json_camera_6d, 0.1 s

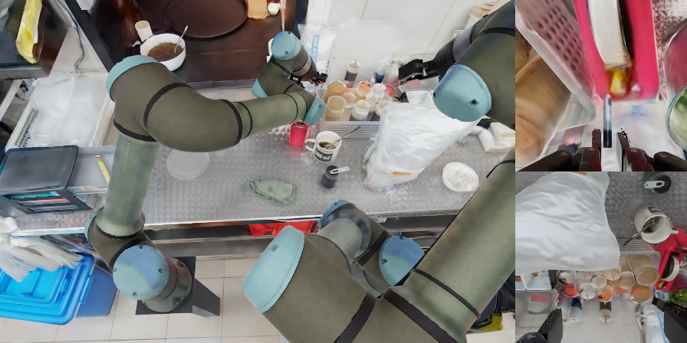R 384 -215 685, 1 -1 100, -100 3 1, 88. L 210 -332 1067, 44 3 90, -83 -37 42, 17. Camera 920, -2 -49 -87
{"right": {"position": [0.384, -0.215, 0.685], "rotation": [0.031, 1.000, 0.007, -1.000, 0.030, 0.006], "gripper": 0.088}, "left": {"position": [0.210, -0.332, 1.067], "rotation": [-0.348, 0.927, 0.139, -0.827, -0.373, 0.421], "gripper": 0.017}}

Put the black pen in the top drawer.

{"right": {"position": [0.384, -0.215, 0.685], "rotation": [0.031, 1.000, 0.007, -1.000, 0.030, 0.006], "gripper": 0.088}, "left": {"position": [0.215, -0.332, 1.076], "rotation": [-0.348, 0.927, 0.139, -0.825, -0.374, 0.423], "gripper": 0.017}}
